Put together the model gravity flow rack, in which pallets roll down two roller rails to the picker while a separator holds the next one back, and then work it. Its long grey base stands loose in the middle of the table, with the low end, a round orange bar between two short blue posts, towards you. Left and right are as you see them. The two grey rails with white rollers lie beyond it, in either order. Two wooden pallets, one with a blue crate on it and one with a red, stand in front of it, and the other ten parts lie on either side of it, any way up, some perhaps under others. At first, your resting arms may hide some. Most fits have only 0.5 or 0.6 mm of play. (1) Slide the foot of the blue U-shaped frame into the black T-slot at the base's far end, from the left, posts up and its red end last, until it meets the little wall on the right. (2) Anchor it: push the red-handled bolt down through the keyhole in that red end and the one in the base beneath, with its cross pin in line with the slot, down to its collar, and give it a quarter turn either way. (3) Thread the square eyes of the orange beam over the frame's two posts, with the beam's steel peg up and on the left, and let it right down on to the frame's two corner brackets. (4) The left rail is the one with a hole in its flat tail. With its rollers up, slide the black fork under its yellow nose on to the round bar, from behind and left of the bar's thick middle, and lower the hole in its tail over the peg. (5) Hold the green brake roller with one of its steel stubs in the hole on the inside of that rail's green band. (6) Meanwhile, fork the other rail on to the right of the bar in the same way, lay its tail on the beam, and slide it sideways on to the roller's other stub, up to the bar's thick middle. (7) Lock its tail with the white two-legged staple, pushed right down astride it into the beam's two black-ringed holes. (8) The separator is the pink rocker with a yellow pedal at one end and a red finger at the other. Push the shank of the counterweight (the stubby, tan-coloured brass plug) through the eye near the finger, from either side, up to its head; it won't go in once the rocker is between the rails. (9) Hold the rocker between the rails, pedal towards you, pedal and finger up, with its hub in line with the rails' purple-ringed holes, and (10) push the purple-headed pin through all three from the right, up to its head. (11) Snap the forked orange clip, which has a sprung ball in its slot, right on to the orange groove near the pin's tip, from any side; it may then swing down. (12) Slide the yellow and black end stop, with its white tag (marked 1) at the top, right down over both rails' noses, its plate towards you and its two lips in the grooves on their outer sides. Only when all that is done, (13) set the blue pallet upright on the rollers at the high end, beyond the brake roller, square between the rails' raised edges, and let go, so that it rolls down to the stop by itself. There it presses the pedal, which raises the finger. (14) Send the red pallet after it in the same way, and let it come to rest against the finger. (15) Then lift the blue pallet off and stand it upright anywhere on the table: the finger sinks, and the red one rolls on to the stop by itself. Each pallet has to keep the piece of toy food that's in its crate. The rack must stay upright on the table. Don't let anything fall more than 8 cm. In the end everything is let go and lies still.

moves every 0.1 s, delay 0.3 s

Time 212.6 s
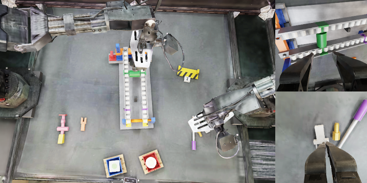C573 R560690273510599489408505462000 L495661320488598485505486401035

R493493498
R493494498
R493495498
R493495498
R496496498
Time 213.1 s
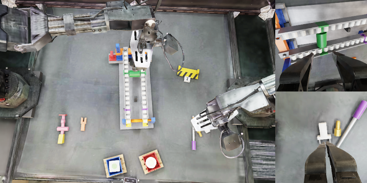C573 R561686273511599490408506462000 L495661320488598485505486401035

R497497499
R498499499
hold
hold
hold
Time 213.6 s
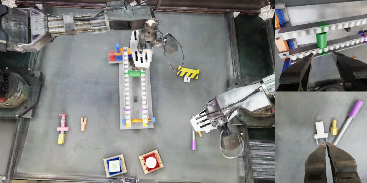C573 R560685273509599489408504461000 L495661320488598485505486401035

R498496502500500500540
R496490505500500500540
R496491505500500500529
R498496504500501500510
R499499503
R498499502
R499500502
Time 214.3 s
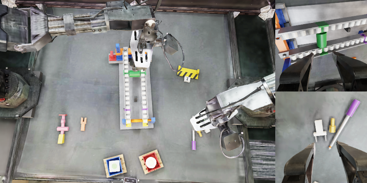C573 R559682273509599489408504461039 L495661320488598485505486401035

R499500503
hold
hold
hold
hold
hold
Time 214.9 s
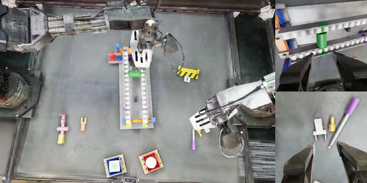C573 R558682274509599489408504462040 L495661320488598485505486401035

R501500499500505502491
R501500497499509504491
R503502496498515507494
R507504496497518507500
R508504494496519508500
R509504494496520508500
R508504494496519508500
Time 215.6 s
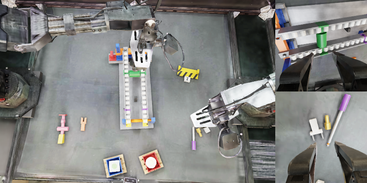C573 R557681274502599488404498472032 L495661320488598485505486401035

R508504495497519508500
R508504495497519508500
R507505495497518509500
R507505495497518509500
R507505495497518509500
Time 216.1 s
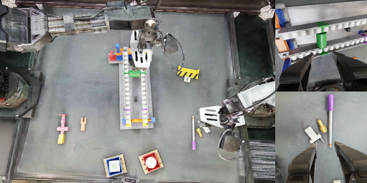C573 R558681271480597485402481508031 L495661320488598485505486401035

R507505496498518508500
R506505496498517509500
R506505496499516509500
R506505496499516509500
R505504497499516509500
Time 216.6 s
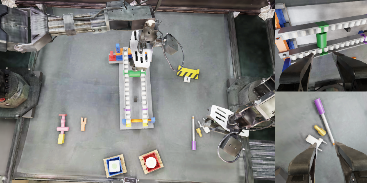C573 R559681269464592489413470539031 L495661320488598485505486401035

R505505498500516509500
R505506499501516509500
R506506499501516509500
R505505500501517509500
R504504499500518509500
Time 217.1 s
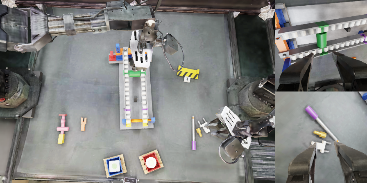C573 R560681267447585499438462569031 L495661320488598485505486401035

R503502497500518510500
R503502496499518510500
R503501495499518510500
R502501495499518510500
R502502496499519510500
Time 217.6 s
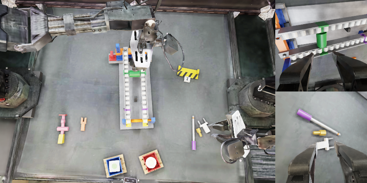C573 R562682267438577515468458585031 L495661320488598485505486401035

R503503497498519510500
R503502496498519510500
R504502496498519510500
R504502496498519510500
R504502497499520510500
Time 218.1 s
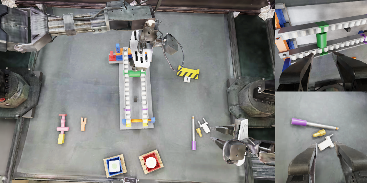C573 R563682265435570531499458591031 L495661320488598485505486401035

R504502497499520510500
R504502497498520510500
R504501498498519510500
R504501498499520511500
R503501499499520511500
